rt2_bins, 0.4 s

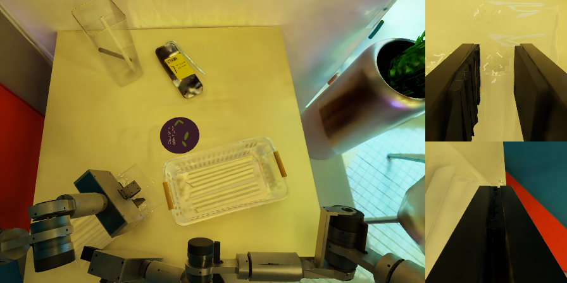R 162 233 65, 24 88 -41, 11 39 91, 0. L 284 127 52, 15 -21 -97, -82 -58 0, 19. Camera 190 -35 750, 32 -8 -94, -9 -99 5

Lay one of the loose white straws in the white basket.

0 128 128 128 128 128 128 255 127 127 128 128 128 128 227
